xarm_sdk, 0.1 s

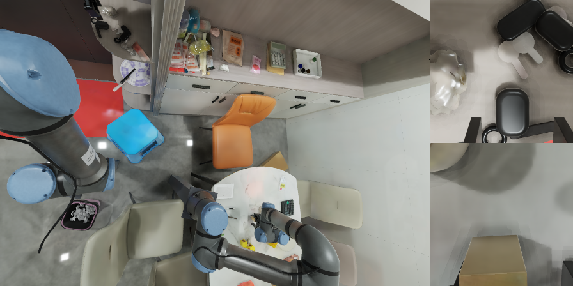R -69 -822 -216, -1 0 -100, -94 -35 0, 61. L 667 391 125, 7 -15 -99, -91 -42 0, 50. Camera 175 28 878, 18 -33 -93, 28 -89 37
right.set_servo_cartesian([-68.5, -821.8, -216.3, 179.8, 0.3, -69.6])
right.set_gripper_position(589)
left.set_servo_cartesian([666.9, 391.0, 124.6, 180.0, -9.5, -65.0])
left.set_gripper_position(481)

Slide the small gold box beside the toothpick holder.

right.set_servo_cartesian([-68.4, -821.3, -205.8, 179.7, 0.4, -69.7])
right.set_gripper_position(613)
left.set_servo_cartesian([666.9, 391.0, 124.4, 180.0, -9.5, -65.0])
left.set_gripper_position(486)
